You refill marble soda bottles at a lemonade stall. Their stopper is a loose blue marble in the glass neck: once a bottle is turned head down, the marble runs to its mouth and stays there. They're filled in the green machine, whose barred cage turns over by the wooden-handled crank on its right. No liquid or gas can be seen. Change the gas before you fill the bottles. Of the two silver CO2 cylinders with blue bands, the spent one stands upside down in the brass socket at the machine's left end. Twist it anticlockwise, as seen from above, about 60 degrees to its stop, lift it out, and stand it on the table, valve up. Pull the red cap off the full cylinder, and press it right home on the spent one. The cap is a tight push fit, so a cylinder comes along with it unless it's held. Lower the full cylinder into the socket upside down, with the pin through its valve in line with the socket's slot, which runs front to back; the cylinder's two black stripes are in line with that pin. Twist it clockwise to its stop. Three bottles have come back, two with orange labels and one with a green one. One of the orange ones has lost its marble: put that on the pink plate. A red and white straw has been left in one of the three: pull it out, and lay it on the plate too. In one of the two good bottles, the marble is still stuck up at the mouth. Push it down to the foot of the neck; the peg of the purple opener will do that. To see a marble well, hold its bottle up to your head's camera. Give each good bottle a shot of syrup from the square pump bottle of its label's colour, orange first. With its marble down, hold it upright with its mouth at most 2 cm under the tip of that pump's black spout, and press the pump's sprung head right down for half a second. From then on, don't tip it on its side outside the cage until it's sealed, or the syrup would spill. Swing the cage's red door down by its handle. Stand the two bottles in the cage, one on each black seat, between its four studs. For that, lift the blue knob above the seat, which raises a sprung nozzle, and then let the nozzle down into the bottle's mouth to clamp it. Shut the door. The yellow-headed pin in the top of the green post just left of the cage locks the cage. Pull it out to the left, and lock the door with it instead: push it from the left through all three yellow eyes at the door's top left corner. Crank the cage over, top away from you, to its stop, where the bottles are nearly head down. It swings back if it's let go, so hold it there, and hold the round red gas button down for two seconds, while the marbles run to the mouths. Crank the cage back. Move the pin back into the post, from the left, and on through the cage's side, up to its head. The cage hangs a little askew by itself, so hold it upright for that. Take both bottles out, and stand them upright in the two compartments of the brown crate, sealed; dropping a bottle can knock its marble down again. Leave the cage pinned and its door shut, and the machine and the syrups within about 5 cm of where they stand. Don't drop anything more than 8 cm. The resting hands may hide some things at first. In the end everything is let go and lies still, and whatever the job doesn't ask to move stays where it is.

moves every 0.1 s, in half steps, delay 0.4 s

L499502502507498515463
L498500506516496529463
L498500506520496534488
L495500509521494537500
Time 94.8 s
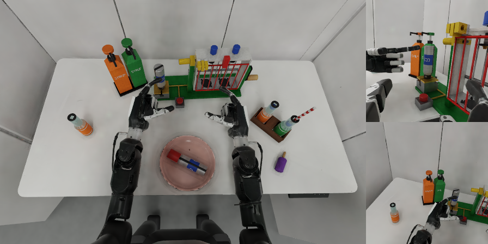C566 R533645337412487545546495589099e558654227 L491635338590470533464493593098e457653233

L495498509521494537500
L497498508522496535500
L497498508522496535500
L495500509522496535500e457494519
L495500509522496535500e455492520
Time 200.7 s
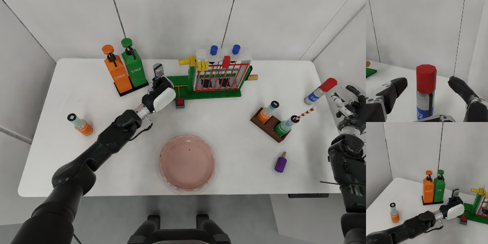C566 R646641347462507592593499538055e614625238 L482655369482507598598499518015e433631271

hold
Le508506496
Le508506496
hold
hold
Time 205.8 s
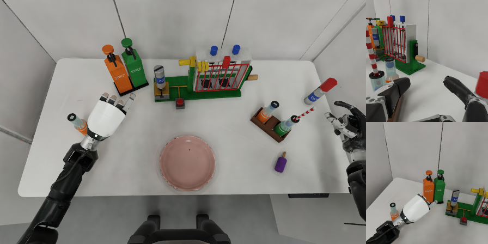C566 R628636326431510571572498570044e622619214 L457642333518551584563428530054e410644229

R467498472498484499500 L453490471482494466500e469484462
R465498473498484499500 L450492472481494468500
R465494473498484499500 L453492471484494467500
R461492478498484499500 L450492472486494468500
R460492482500484500500 L450494472484494467500
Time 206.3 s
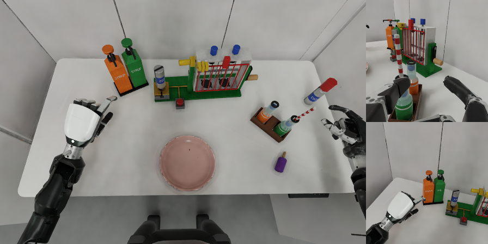C566 R620634320422511561561498579044e623617209 L447638326532556577536418545054e407643219

R456496498500490500500e492512499 L450496472484494465500
R456502512e487522508 L452496475484494465500
R470502513 L452500475484494465500e478480467
R487498508 L451498477486496466500e477478469
L450502479486496468500
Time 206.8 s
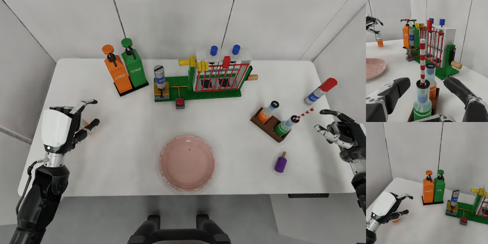C566 R611632315414513550550498586044e624615206 L435635319547554570504419559054e403640210

L450504481486496466500
L451508481486496466500
L451510483486496466500
L451514488484496465500
L453516490484496465500
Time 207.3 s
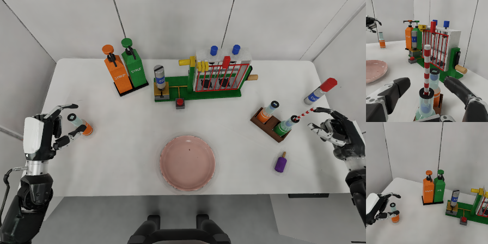C566 R607632316414512550550498587044e623617206 L425634315561545566479429567054e400637204

L455518491486496466500
L458518494486496466500
L461524497484498465500
L464528500484500467500
L470534502482500466500
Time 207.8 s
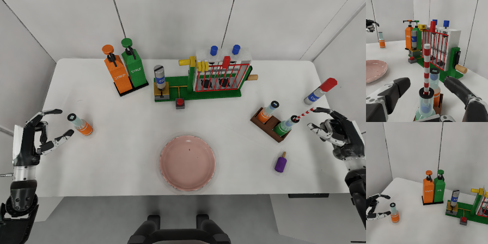C566 R607632317414512550550498587044e623617206 L413636311573528562455451575054e398635199

L475534504482500466500
L482536504482500466500e512514508
L485534506483502469500e515516512
L489520507491500478500
L502514511494500487500
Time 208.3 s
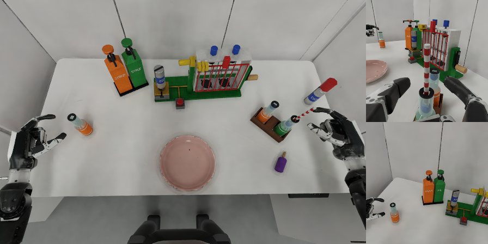C566 R607632317414512550550498587044e623617206 L407641310579514559445475580054e397634199

L510508514497500490500
L514506513497500490500
L515508512497500490500
L515508512497500490500
L514506513497500490500
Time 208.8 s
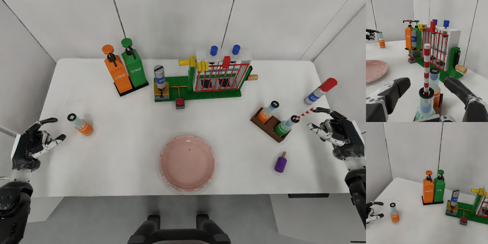C566 R607632317414512550550498587044e623617206 L404647311582506558443494582054e398636201

L513506511496500492500
L510504508
L504502506
L501500503
L501500503
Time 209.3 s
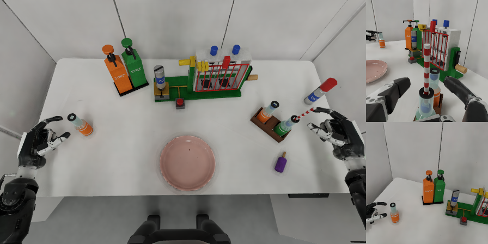C566 R607632317414512550550498587044e623617206 L407648314582502557443499582054e400637203

hold
hold
hold
hold
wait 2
R490500505
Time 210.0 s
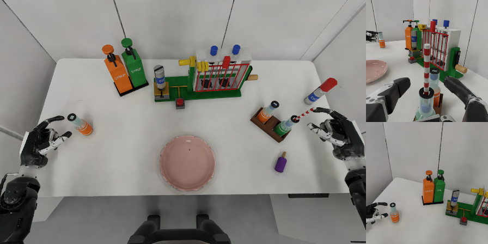C566 R607632317414512550550498587044e623617207 L407649314582502557443501582054e400638203

R482502511
R475502511
R478500509
R487498506
R487498506
R487500506
R483500507
R485500507
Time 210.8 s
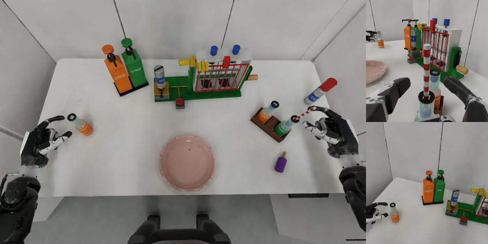C566 R604633318414513550550498587044e622619208 L408649314582501557443501582054e400638203

R490498505
R495498502
hold
hold
hold
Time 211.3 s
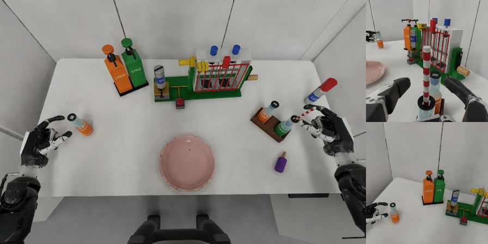C566 R601633320414512550550498587043e621620209 L408649314582501557443501582054e400638203

R498500499500498500460
R498500499500498500460
R500500500500500500491
hold
hold
hold
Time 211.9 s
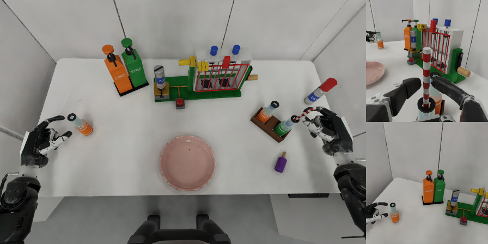C566 R601633320414512550550498587009e621620209 L408649314582501557443501582054e400638203

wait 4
R500484500
R500468500
R501460498
R503456499
R501452496
R501448496
R503464499
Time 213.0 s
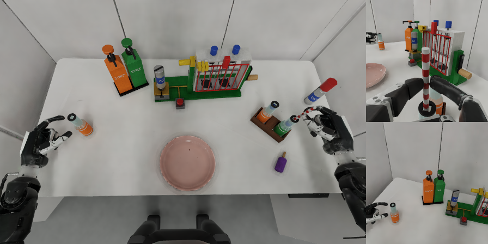C566 R600630320414512549549499587005e622618210 L408649314582501557443501582054e400638203

R503486499
hold
hold
hold
hold
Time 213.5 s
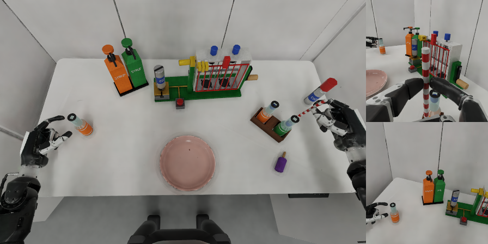C566 R600620320414513549549497587005e626613209 L408649314582501557443501582054e400638203

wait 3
R471498492506494487499
R441494486514488473499
R451494488510490482499
R448500486508488484499
R438508485510488472499
R445504488509488480499
R444508485508488484499
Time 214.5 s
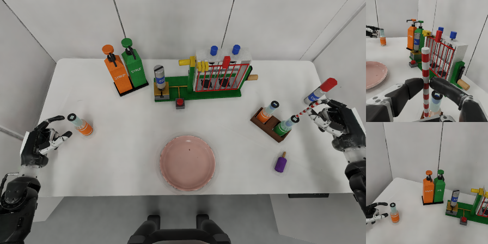C566 R595620319414520547545489588005e626613209 L408649314582501557443501582054e400638203

R438516485509488474499
R441510486506488481499
R441514486506488481499e503498516
R437520487507488473499e502498520
R441520486505488479499
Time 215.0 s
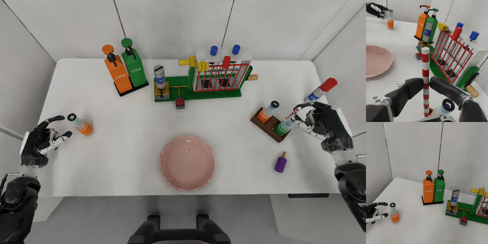C566 R584622315416535542534474590005e625614209 L408649314582501557443501582054e400638203

R439518486505488479499
R435524486507488475499
R439518486505488480499
R439518486506488481499e497504528
R435524486507486473499e495506534
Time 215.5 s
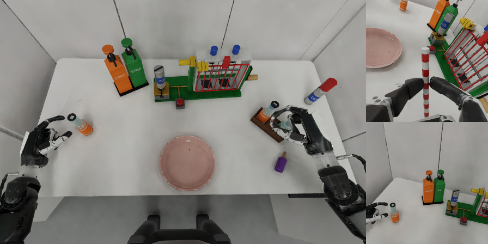C566 R570627312421549537520463591005e625614212 L408649314582501557443501582054e400638203

R439524486503486478499
R439522486505488480499
R432528483507486475499
R438524483503486480499
R436522484502488482500e412602474
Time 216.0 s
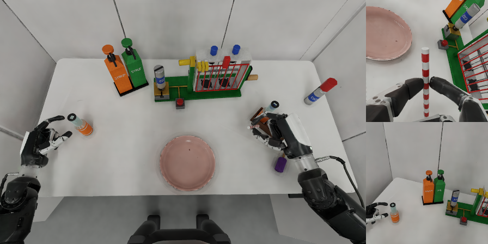C566 R558632309431564534503456590005e623618217 L408649314582501557443501582054e400638203

R438526485505490479500e404598478
R444522485503492486500
R440524484501490484500
R434530482504486476500
R436524482501486484500
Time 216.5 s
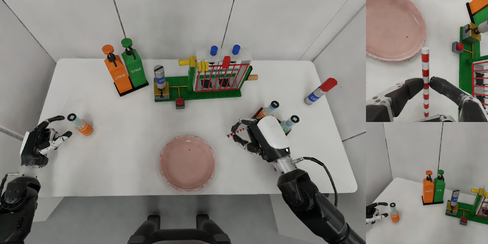C566 R544639306445577531482453586005e613630219 L408649314582501557443501582054e400638203

R436524482503486480500e444536508
R434528482505486472500e435540510
R436520482501488484500
R434522482502486482500
R432528481505484474500
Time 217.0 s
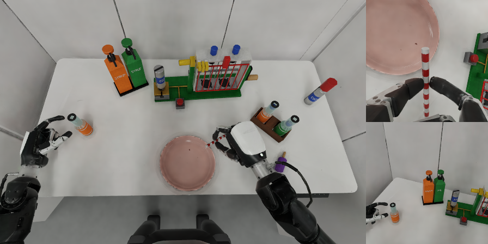C566 R532645303458586530467455583005e600640219 L408649314582501557443501582054e400638203

R439526481503484480500e433530498
R437528480501484477500e421532490
R436532482503488473500
R446528484500490481500
R449534482500488483500
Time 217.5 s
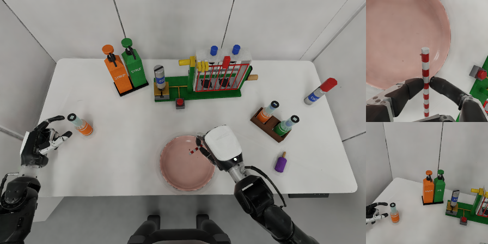C566 R519651299474592531450460577005e589647223 L408649314582501557443501582054e400638203

R458540488502490482500e447514482
R462542487500490483500e448512478
R473528486496494492500
R489526494
R498530499
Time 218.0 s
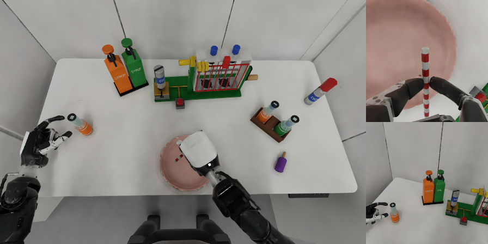C566 R508658297489594533437468571005e576651222 L408649314582501557443501582054e400638203

R501532498
R503528499
R503520499e493502485
R503518499e493502485
R503518499
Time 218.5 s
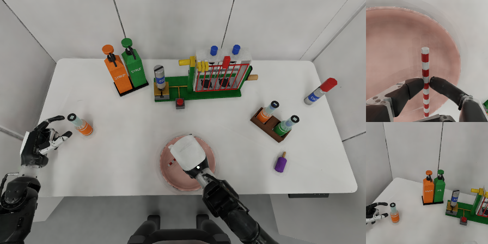C566 R503664295492595531434472569005e570653219 L408649314582501557443501582054e400638203

R502520501
R502520501
R503516499
R503508499
R500504500
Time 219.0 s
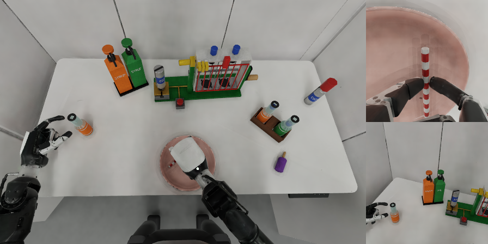C566 R503668295493595531433472569004e569653217 L408649314582501557443501582054e400638203

hold
hold
R502504501
hold
hold
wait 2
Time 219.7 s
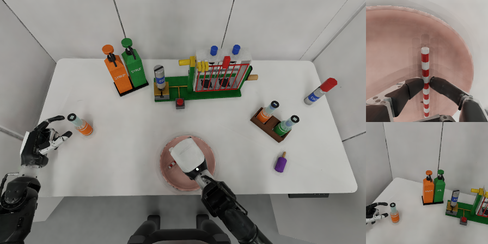C566 R503670295493595531433473569004e569653216 L408649314582501557443501582054e400638203

R500500500501500498529
R500500500501500498529
R499500497500500500516
R499500497500500500505
hold
hold
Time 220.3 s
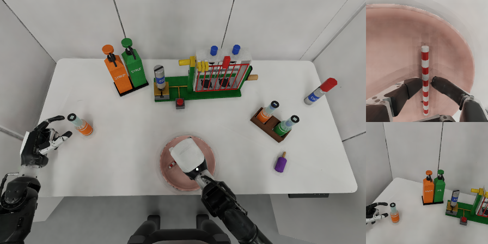C566 R503670295494595531433473569015e569653216 L408649314582501557443501582054e400638203

hold
R500478500
R500458500
R497424501
R494400504
R495426509505498504500
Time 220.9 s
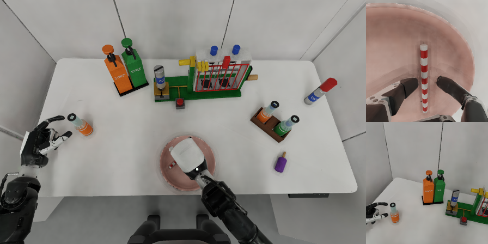C566 R504670295495595531433474569022e569653217 L408649314582501557443501582054e400638203

R493462508507498504500
R499494502
hold
hold
L512500508
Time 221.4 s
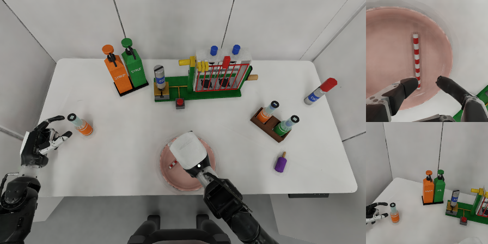C566 R503655295494595532433472569022e566653222 L408649314582501557443501582054e400638203

L521500513
L524500517
L521500513
L514500509
L512500508
L512500508
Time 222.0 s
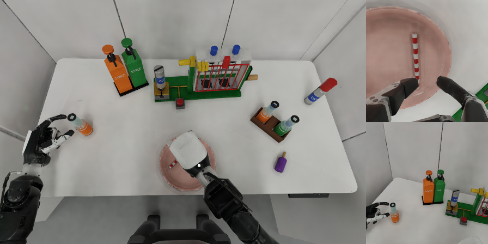C566 R503655295494594532433472569022e566653222 L410649316582501557443502582054e401638204

L513500511
L516500510
L512500508
L507500504
hold
